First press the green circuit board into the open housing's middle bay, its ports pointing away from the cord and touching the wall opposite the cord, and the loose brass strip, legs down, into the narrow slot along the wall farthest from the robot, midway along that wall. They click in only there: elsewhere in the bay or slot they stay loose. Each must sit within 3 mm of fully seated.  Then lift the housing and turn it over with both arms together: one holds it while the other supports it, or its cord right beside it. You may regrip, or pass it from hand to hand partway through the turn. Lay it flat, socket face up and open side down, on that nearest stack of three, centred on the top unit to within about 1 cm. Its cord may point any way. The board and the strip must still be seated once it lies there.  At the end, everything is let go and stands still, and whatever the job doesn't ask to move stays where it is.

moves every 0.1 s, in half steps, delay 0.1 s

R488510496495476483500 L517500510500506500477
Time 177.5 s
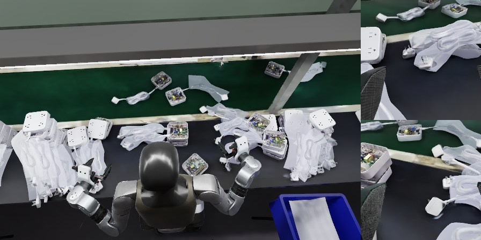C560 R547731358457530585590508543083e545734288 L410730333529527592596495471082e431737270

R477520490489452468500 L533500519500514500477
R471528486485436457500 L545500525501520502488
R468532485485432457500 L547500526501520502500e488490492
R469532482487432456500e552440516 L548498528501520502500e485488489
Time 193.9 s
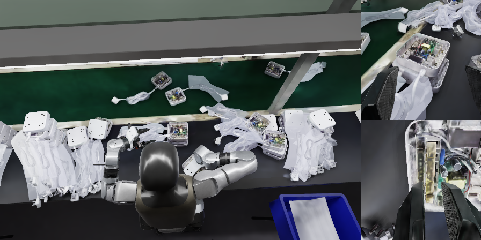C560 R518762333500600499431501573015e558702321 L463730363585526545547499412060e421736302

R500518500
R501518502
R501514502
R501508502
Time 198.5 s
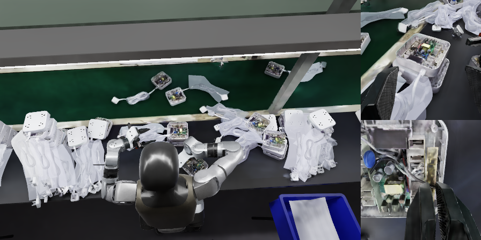C560 R507765345501600500431500573004e547707333 L463730363585526545547499412060e421736302

R494496496
R497496497
R497496497
R497498497
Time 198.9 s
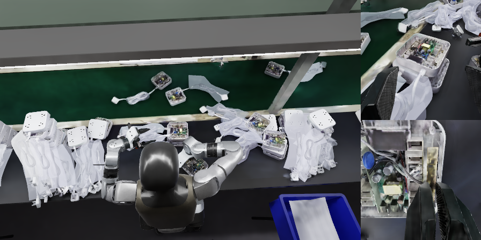C560 R507765345500600500431500572004e547707333 L463730363585526545547499412060e421736302

R499498496
R499498496
hold
hold
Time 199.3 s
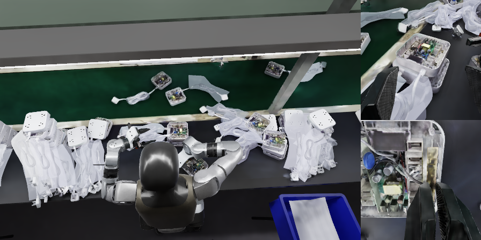C560 R507765345500600500431500572004e547707333 L463730363585526545547499412060e421736302

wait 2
R500502500
R499506498
R501508497
R502508499
R502508499
R502508499
R502508499
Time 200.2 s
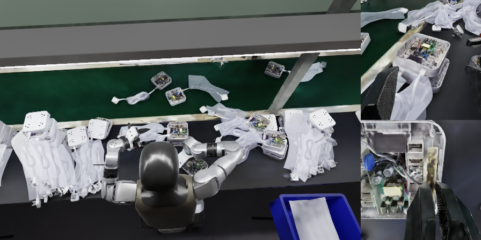C560 R507765345500600500431500572004e547707333 L463730363585526545547499412060e421736302

R502506499
R500504500
R500504500
R502504499
R503504501
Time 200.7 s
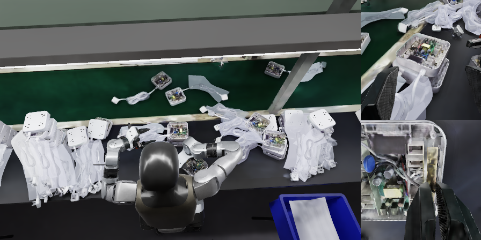C560 R507765345500600499431501572004e547707333 L463730363585526545547499412060e421736302

hold
hold
hold
hold
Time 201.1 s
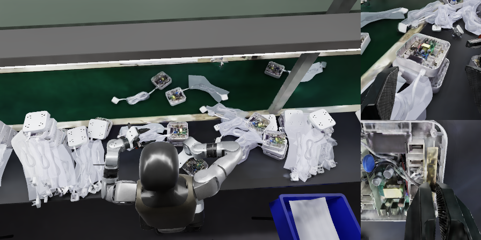C560 R507766345501600500431501572004e547707333 L463730363585526545547499412060e421736302

R499500498
R499502496
R499502496
R497502497
R497502497
R497502497
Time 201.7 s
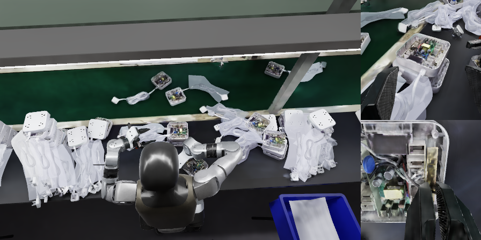C560 R507766345501600500431501572004e547708333 L463730363585526545547499412060e421736302

hold
hold
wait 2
R499498498498500501514
hold
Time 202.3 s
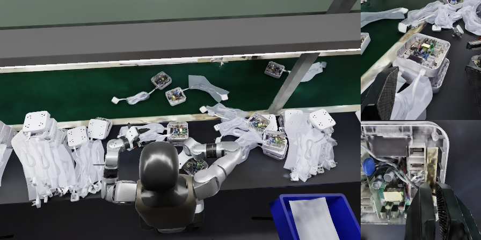C560 R507766344501600499431501572006e547708333 L463730363585526545547499412060e421736302

hold
R499500503501500502493
R497500503501500502492
hold
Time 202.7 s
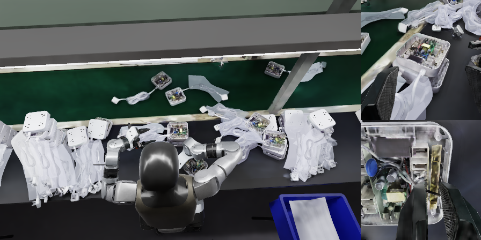C560 R507766344500600499431501572010e547708333 L463730363585526545547499412060e421736302

hold
hold
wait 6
R500492500
R500486500
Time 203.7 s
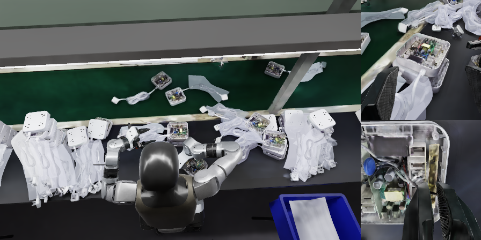C560 R507766345500600499431501572006e547708333 L463730363585526545547499412060e421736302

R499480503502500499505
R498480505502500499505
R493486509500500500512
R492494512500500500509
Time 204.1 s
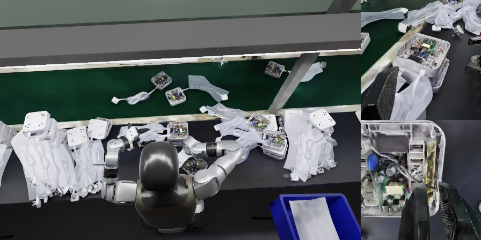C560 R506764345501600499431501572012e546707334 L463730363585526545547499412060e421736302

R492500516500500500505
R494500513e491488510
R497498508e495486509
hold
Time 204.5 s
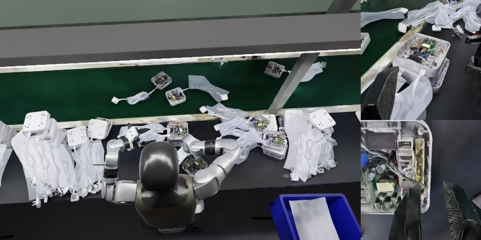C560 R505763347501600499430501572019e545706335 L463730363585526545547499412060e421736302

R504502499
hold
hold
hold
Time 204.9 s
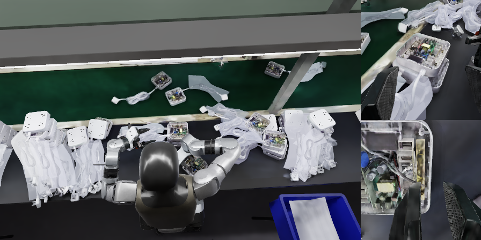C560 R505763347501600499431502572019e545705336 L463730363585526545547499412060e421736302

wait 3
R496508501
R492516501
R494516502
R501514502
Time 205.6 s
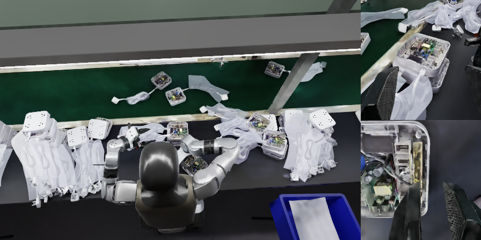C560 R504764347500600498430501572019e544706336 L463730363585526545547499412060e421736302

R501514504
R501514504
R499514503
R501514502
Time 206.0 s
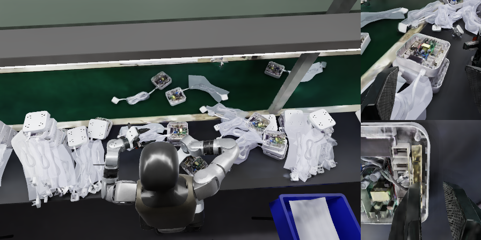C560 R504766347501600498431502572019e544707336 L463730363585526545547499412060e421736302

R501514502
R501514502
R501514502
R500514500
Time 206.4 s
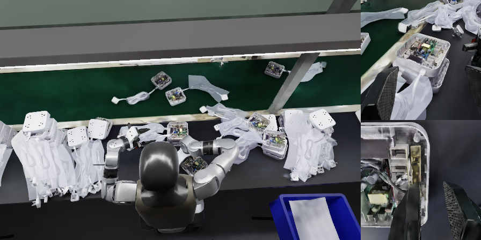C560 R504767347501600498431502572020e543707336 L463730363585526545547499412060e421736302

R500512500
R500508500
R500508500
R500508500
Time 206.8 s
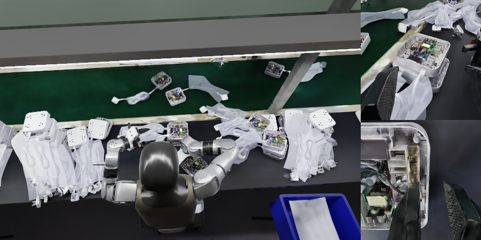C560 R504768347501600498431502572020e543707336 L463730363585526545547499412060e421736302

R500508500
R500508500
R500508500
R500496500
R500482500
R500472500
R499464498
R516472474495500504500
R534478452493498509500
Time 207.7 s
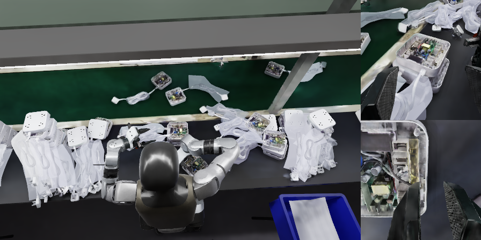C560 R505764347501600499431501572020e545705335 L463730363585526545547499412060e421736302

R529486454493496509500
R522492452492494512500
R522498452490496513500
R531500449489498511500
